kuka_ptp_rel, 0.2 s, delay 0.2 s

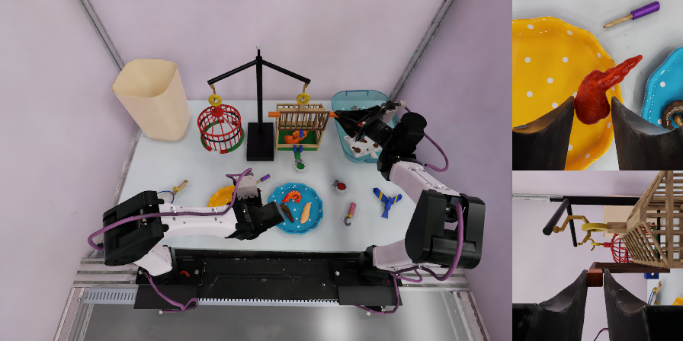R joints -9 85 47 38 -48 89, 403 -218 293, 78 63 2, 2 0 -100, 14. L joints -70 94 49 -27 -52 -71, 212 59 69, 81 8 -58, 13 -99 6, 34. Camera -123 9 849, 51 3 -86, 1 -100 -3

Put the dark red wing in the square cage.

R: GRIP(0.0)
L: PTP_REL {A1 0.28, A2 2.94, A3 0.01, A4 12.02, A5 -2.10, A6 8.93}
L: GRIP(0.0)
